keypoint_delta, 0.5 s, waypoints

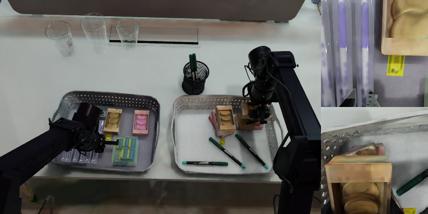R 313 776 427, 14 99 0, -9 1 -100, 51. L -203 852 335, 2 97 26, 100 0 -7, 15. Camera 870, 1 87 49, 100 -1 0

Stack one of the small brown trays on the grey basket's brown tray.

R489473494499502488500498500 L500500500496500500505500500
